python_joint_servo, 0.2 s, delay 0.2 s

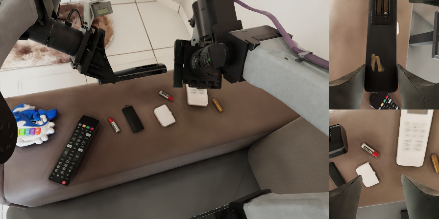R joints 3 85 59 -34 4 17, 334 -212 109, 50 -5 -86, -23 -97 -8, 59. L joints -17 142 129 -76 60 44, 397 -33 110, -25 -83 -49, -77 -13 62, 46. Camera 68 5 578, 39 -26 -88, -30 -94 15
right.servo_j([0.061, 1.476, 1.030, -0.601, 0.076, 0.288])
right.gripper.move(0.059)
left.servo_j([-0.296, 2.480, 2.247, -1.332, 1.054, 0.772])
left.gripper.move(0.046)

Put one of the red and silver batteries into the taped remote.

right.servo_j([0.058, 1.699, 1.255, -0.783, 0.072, 0.620])
left.servo_j([-0.255, 2.382, 2.076, -1.221, 1.025, 1.174])
left.gripper.move(0.030)
